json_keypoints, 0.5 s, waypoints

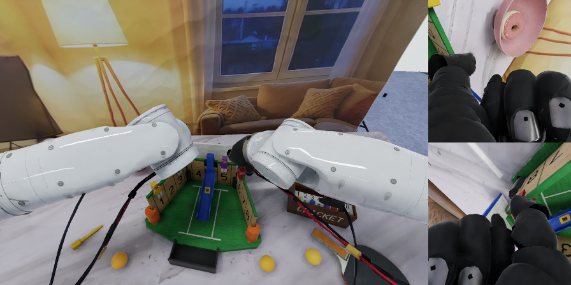R 527 -99 173, 3 -21 -98, -99 -13 -1, 22, tips -54 -114 190, -43 -145 199, -50 -116 104, -25 -109 113, -14 -106 107. L 546 132 221, 10 39 -92, 99 -4 9, 30, tips -22 118 209, -9 146 209, -23 116 122, -2 109 119, 11 106 111. Camera 164 -9 619, 72 1 -69, 0 -100 -2
{"right": {"points": [523.2, -73.9, 290.3, 548.4, -96.8, 173.3, 506.4, -102.2, 173.0], "thumb": [-53.9, -114.3, 189.5], "index": [-43.3, -145.0, 199.2], "middle": [-49.9, -116.0, 103.8], "ring": [-25.5, -108.8, 112.9], "little": [-14.1, -106.5, 107.4]}, "left": {"points": [533.5, 85.6, 330.5, 570.4, 131.1, 222.9, 520.8, 133.0, 218.2], "thumb": [-22.2, 118.4, 208.6], "index": [-9.2, 145.8, 208.7], "middle": [-23.3, 116.4, 121.8], "ring": [-2.4, 109.5, 119.3], "little": [11.2, 106.1, 111.4]}}

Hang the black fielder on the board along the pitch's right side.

{"right": {"points": [499.6, -247.2, 276.5, 533.6, -253.7, 159.4, 499.3, -282.9, 159.7], "thumb": [-53.4, -114.9, 189.3]}, "left": {"points": [533.4, 85.5, 330.4, 571.5, 131.0, 222.8, 519.5, 133.0, 217.9], "thumb": [-21.5, 118.6, 208.4], "index": [-8.8, 145.0, 208.1]}}
